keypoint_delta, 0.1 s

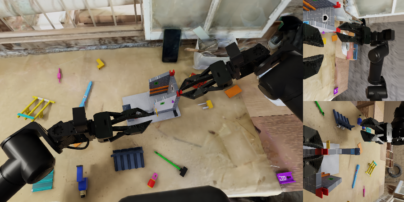R 112 547 275, -85 49 -20, -24 -1 97, 13. L -11 523 168, 95 18 26, 26 1 -97, 17. Camera 718, 0 91 40, 100 0 0

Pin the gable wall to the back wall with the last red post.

R499502500497499513504499487 L500500500501500496499500504
